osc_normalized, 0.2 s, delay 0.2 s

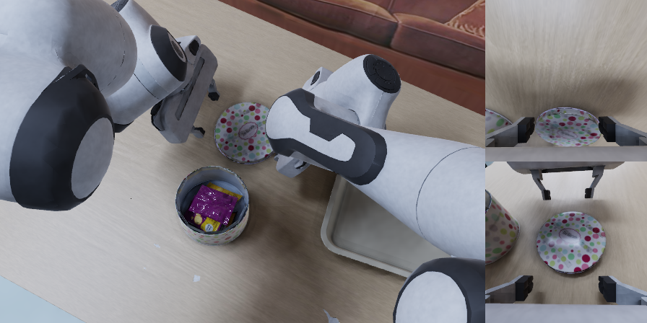R 609 92 48, -8 42 -90, 99 14 -2, 78. L 589 261 44, 7 -50 -86, 99 15 0, 78. Camera 173 -25 873, 38 19 -90, 44 -90 0

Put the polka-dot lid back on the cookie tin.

[-0.001, -0.002, 0.000, -0.003, 0.003, -0.001, -1.00, 0.002, -0.002, -0.002, 0.000, 0.000, 0.000, -0.99]
